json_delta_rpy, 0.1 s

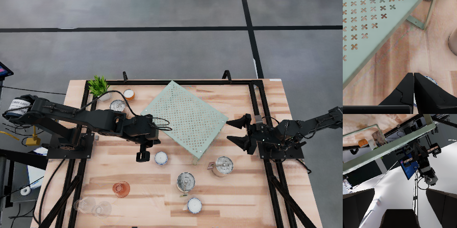R 9 -213 216, 18 98 -5, -88 18 44, 80. L -28 70 173, -1 -63 -77, -100 3 0, 0. Camera -255 10 934, 42 1 -91, 0 -100 0

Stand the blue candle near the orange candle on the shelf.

{"left": {"position": {"x": -2.3, "y": 3.8, "z": -5.8}, "rotation": {"roll": -0.1, "pitch": 0.0, "yaw": 1.2}, "grip": 0.50}}
